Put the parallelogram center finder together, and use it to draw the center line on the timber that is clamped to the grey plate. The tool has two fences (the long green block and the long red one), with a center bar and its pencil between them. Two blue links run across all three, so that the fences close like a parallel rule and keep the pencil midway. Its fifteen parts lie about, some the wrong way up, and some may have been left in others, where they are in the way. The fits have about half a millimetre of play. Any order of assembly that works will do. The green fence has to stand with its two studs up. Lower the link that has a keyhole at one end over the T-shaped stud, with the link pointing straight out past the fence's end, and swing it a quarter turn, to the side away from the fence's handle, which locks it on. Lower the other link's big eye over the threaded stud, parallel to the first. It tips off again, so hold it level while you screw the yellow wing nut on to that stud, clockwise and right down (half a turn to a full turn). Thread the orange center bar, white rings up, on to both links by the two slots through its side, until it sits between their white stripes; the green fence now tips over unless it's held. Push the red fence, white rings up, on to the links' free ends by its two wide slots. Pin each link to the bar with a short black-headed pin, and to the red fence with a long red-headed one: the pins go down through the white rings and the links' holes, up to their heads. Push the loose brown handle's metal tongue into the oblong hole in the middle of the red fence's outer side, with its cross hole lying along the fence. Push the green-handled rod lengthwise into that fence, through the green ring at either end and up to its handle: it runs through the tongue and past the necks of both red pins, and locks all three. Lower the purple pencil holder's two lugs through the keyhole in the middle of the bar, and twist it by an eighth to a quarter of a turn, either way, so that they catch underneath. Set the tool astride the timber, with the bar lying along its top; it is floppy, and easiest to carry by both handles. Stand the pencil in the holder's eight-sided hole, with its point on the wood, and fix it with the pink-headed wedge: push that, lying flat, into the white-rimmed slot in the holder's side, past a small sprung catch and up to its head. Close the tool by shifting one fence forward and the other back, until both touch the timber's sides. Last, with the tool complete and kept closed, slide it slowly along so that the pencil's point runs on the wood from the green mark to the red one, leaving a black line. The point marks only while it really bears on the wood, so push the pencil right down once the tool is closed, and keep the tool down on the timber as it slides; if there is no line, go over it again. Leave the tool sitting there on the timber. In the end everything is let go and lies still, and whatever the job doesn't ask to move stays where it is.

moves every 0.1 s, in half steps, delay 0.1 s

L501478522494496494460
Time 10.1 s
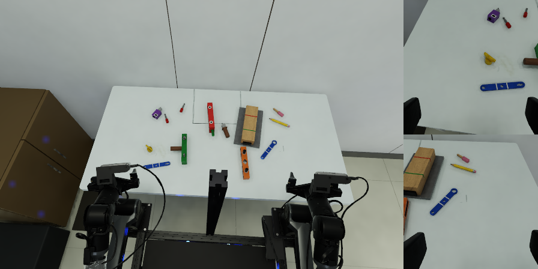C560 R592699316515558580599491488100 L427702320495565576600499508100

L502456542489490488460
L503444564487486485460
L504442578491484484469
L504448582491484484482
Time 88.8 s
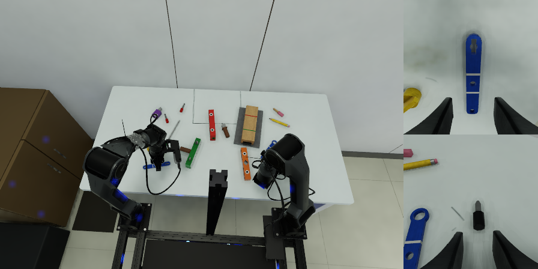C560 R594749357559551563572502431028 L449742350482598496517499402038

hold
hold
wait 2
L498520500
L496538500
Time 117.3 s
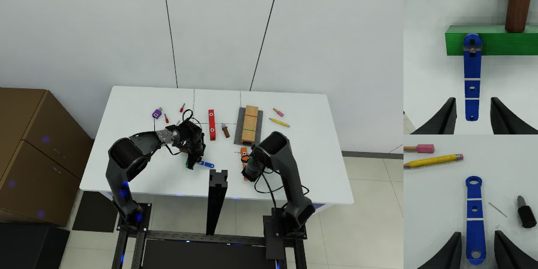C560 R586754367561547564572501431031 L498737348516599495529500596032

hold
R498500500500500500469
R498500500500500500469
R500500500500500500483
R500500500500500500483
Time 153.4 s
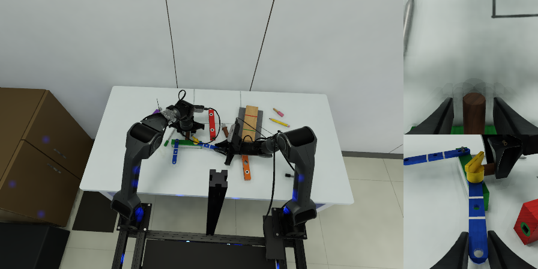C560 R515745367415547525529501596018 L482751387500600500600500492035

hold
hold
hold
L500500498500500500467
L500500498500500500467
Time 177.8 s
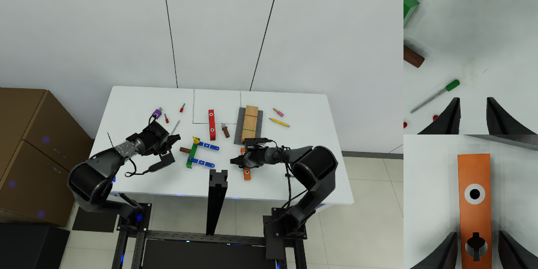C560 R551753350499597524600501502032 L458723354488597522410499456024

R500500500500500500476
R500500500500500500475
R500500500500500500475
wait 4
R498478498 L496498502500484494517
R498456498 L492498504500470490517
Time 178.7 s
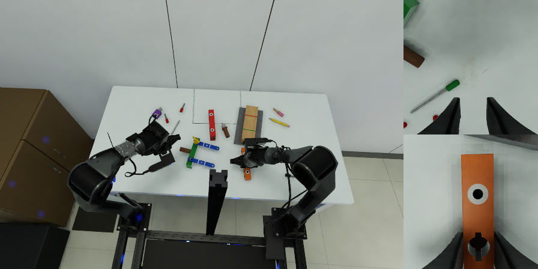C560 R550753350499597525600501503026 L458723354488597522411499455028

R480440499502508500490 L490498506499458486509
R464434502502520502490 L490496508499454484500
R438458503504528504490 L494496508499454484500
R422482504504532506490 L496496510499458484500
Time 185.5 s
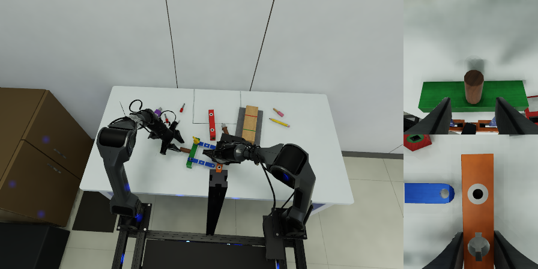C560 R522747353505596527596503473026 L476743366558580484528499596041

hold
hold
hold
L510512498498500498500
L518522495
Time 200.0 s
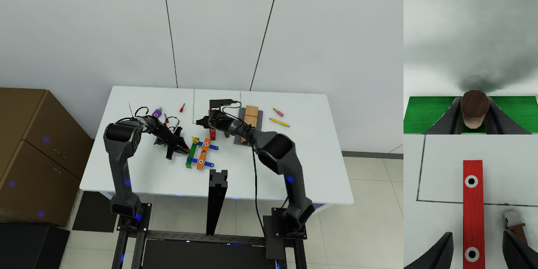C560 R514734394497587549600501504047 L482751365562576483527500596020

hold
hold
R496518510
R495532520500502500500
R495530518
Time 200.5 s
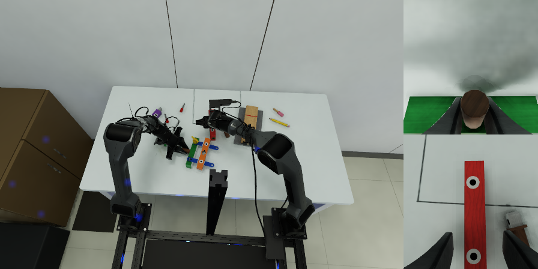C560 R513735395497587549600501505047 L482751365562576483527500596020

R499528518
R499524518
R499520518
R501518516
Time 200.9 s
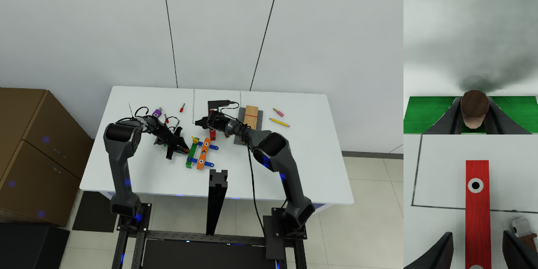C560 R512741398498587549600500505047 L482751365562576483527500596020

R501516514
R501514512
R503512512
R502512510
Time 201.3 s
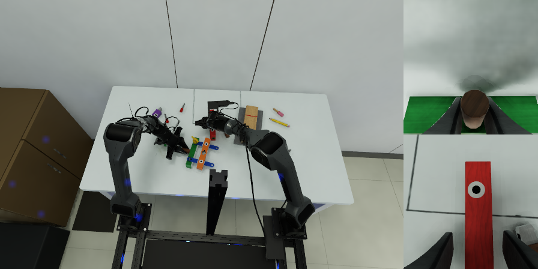C560 R512744400498587549600500505047 L482751365562576483527500596020

R502508508
R500508508
R500508508
R500504506
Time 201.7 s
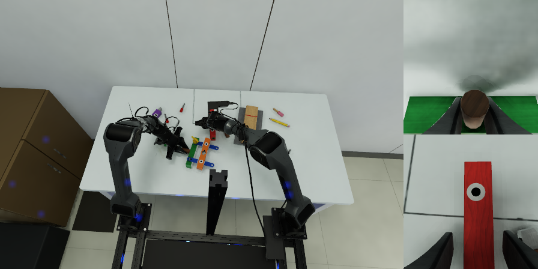C560 R512746401498587549600500505047 L482751365562576483527500596020

R502502504
hold
R502498502
hold
R502498502500504502491
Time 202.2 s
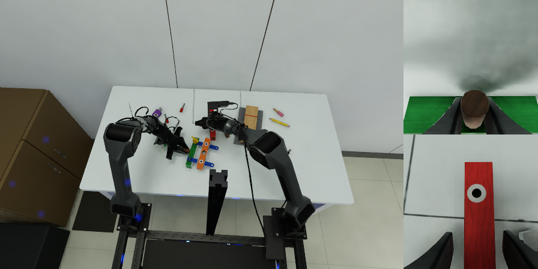C560 R512746401498587549600500505047 L482751365562576483527500596020

R502498502500504502491
R502498502500502502495
hold
hold
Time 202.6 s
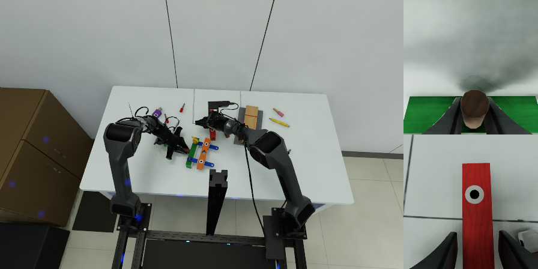C560 R512746401498587549600501503039 L482751365562576483527500596020

hold
R498500498500500500461
R498500498500500500461
R500500498500500500475
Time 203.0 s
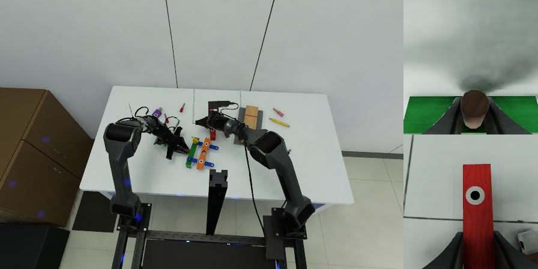C560 R512746402498587549600501503026 L482751365562576483527500596020

R500500498500500500475
R500500498500500500475
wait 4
R502472500
R502444498
R526412493500504500490
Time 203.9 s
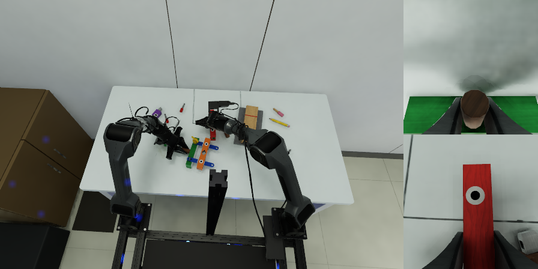C560 R513746401498588548600501503026 L482751365562576483527500596020

R544382492502506502490
R563376479504508502490
R582388466502510500490
R582418454500510498490
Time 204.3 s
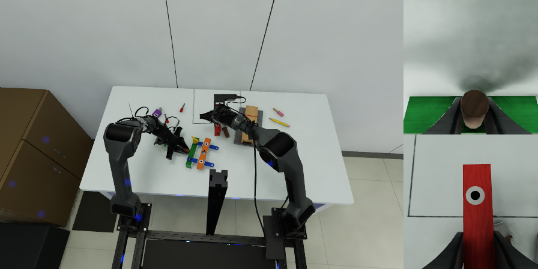C560 R520729399499587549600501499026 L482751365562576483527500596020

R572438450498510498490
R564450449498508500490
R555464441500510502490
R549476432500510502490
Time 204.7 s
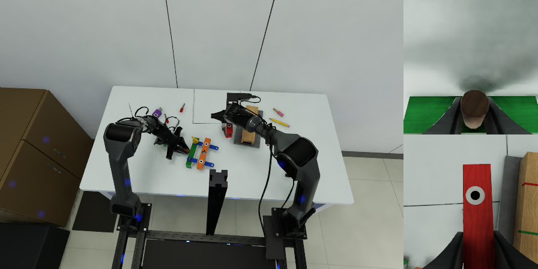C560 R532720390503587548600500494026 L482751365562576483527500596020

R545484428500512502490
R531498428502510500490
R517512427502510500490
R508522426502510500490
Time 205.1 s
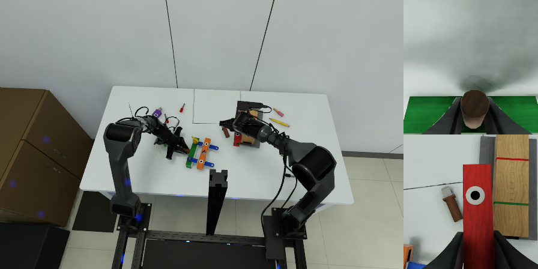C560 R540719378506588547599500486026 L482751365562576483527500596020

R497534432502508502490
R485540439504508502490
R477544443504508502490
R480526465504504502490
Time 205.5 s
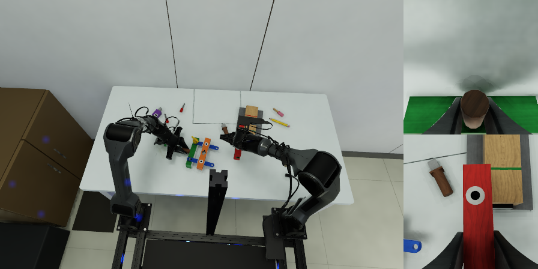C560 R540726365510588546598499481026 L482751365562576483527500596020

R475532471504504502490
R466546468502504500490
R462560460
R456560464500506500490
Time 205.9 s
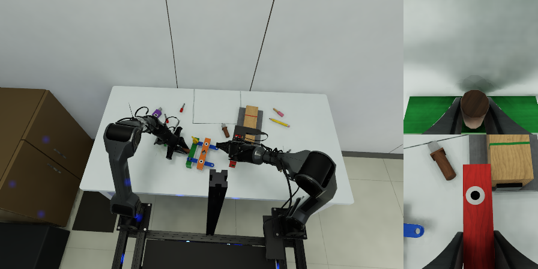C560 R536732359510588547597501477026 L482751365562576483527500596020

R459552476
R463542484502504498490
R474524493
R474514499
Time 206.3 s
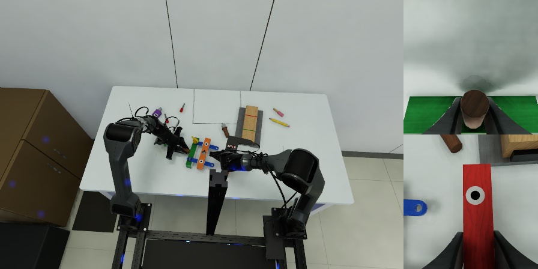C560 R530742353512588546597501474026 L482751365562576483527500596020

R472510503502502500490
R472510505
R476510505
R482506503
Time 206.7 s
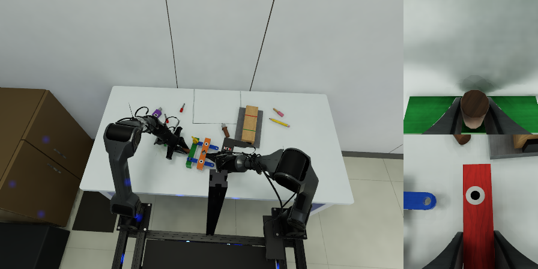C560 R526745353512588546596501473026 L482751365562576483527500596020

R482504505
R480502507
R480502509
R480500509
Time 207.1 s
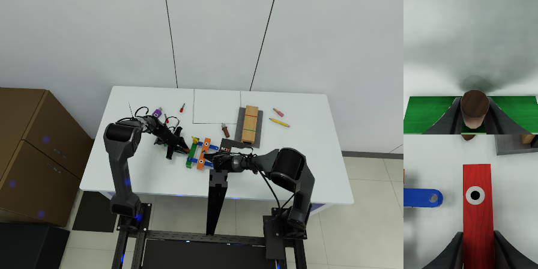C560 R524746354512588546596501473026 L482751365562576483527500596020

R486500507
R492500504
R496500502
R496500500
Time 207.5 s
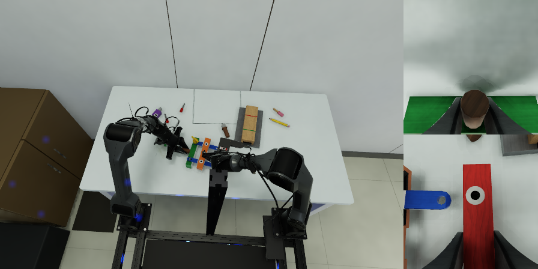C560 R523746354511588547596502472026 L482751365562576483527500596020

R496500500
R496500502
hold
hold
hold
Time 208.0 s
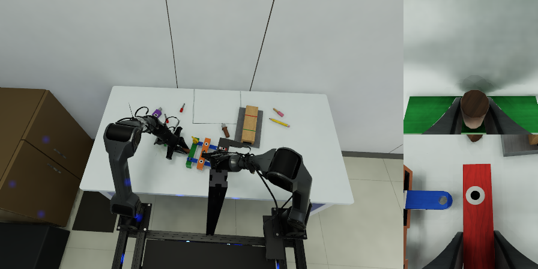C560 R522746354512588547596501473026 L482751365562576483527500596020

hold
hold
R496502500
R494506500
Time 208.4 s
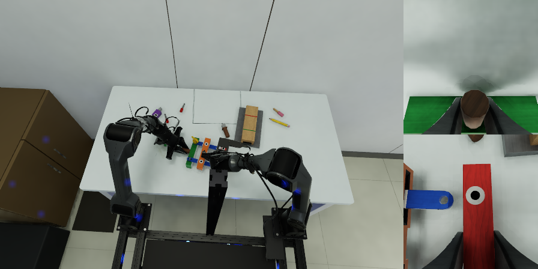C560 R522746355512587547596501473026 L482751365562576483527500596020

R490506500
R484504503
R486504503
R486504501
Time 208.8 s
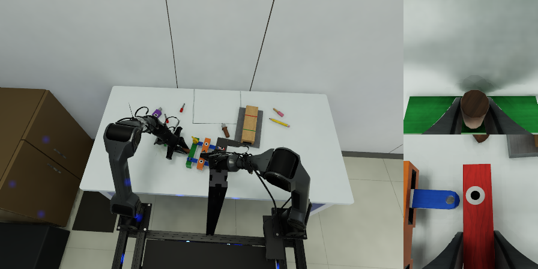C560 R520746355512587547597500475026 L482751365562576483527500596020

R486504501
R488504501
R488502499
R484502499498500506490
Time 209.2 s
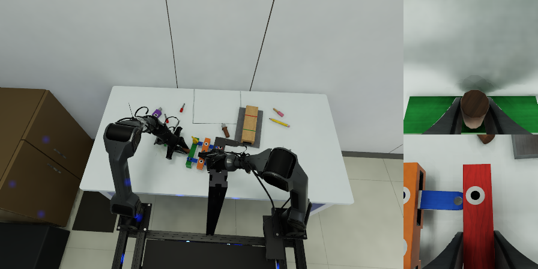C560 R519746356513587548597500474026 L482751365562576483526500596020

R484502499
R478502499498500506490
R474502501
R474502501498498506490
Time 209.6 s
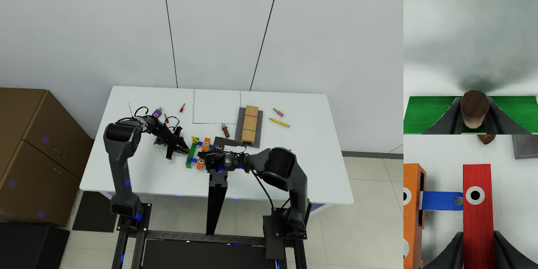C560 R518746356514587548596500473026 L482751365562576483526500596020

R474500499498496506490
R476500499498498506490
R484502499
R488500499
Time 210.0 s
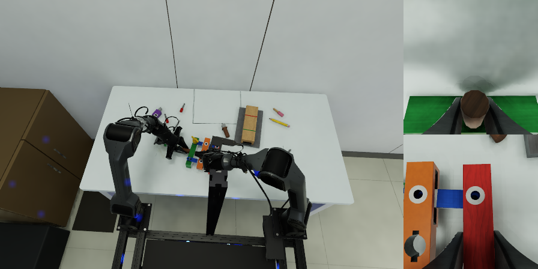C560 R515746357512587548596501474026 L482751365562576483526500596020

R490500498
R490500498
R490500498
R490500498
R490500498
R492500498
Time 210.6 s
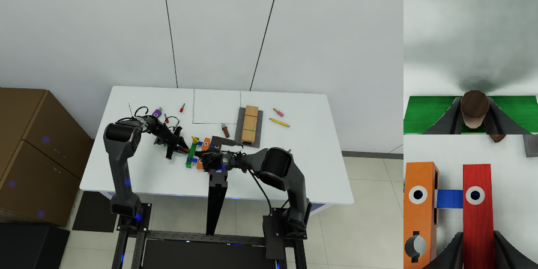C560 R515746357512587547596501473026 L482751365562576483526500596020

R494500498
R494500498
R494500498
R494500498
R496500498
R496500500
R496502500
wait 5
R498500500500500500514 L500500500500500500518
R500500500500500500512 L500500500500500500518
R500484490500500498509 L486488505500500500514
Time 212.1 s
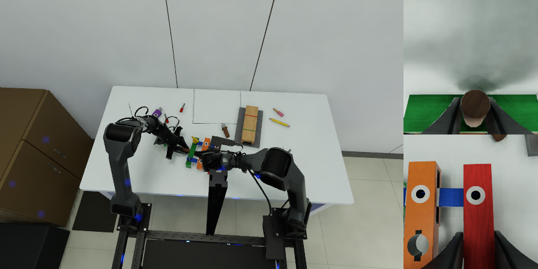C560 R514746357511587547596503473032 L483750364563576482527500596028

R511468479500504492500 L461486516502498506500
R515444469502500492500 L447474523504496508500
R516424465504498494500 L437468523506496510500
R541416478506492492500 L445478521517496511500
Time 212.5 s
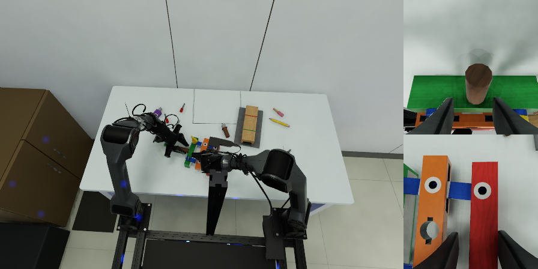C560 R511742353507588547597505476037 L481745365564574482528500596036

R566420491506488490500 L455490520525496515500
R588430500505486484500 L463500518529496517500
R600442507503484482500 L463510522531496519500
R607450515503484482500 L463514524533498520500
